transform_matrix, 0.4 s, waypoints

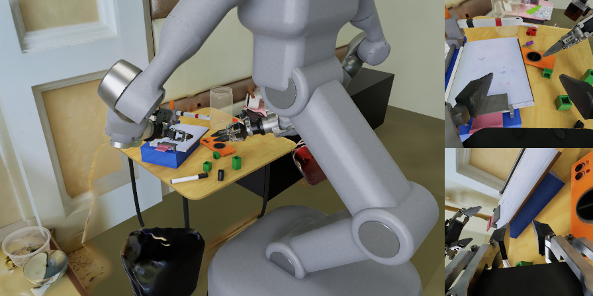R 333 -23 84, 70 66 -28, 20 -56 -81, 34. L 368 105 132, 20 -88 -43, -97 -23 1, 88. Camera -568 827 713, 62 -62 -48, -70 -71 0
right matrix: 0.689 0.203 0.696 0.333 -0.504 -0.556 0.661 -0.023 0.521 -0.806 -0.281 0.084; gripper: 0.034
left matrix: 0.112 -0.973 0.202 0.368 -0.419 -0.230 -0.878 0.105 0.901 0.014 -0.433 0.132; gripper: 0.088

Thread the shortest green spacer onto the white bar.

right matrix: 0.706 0.368 0.605 0.330 -0.232 -0.687 0.689 -0.033 0.669 -0.627 -0.400 0.085; gripper: 0.035
left matrix: 0.100 -0.973 0.210 0.374 -0.410 -0.232 -0.882 0.103 0.907 0.002 -0.422 0.139
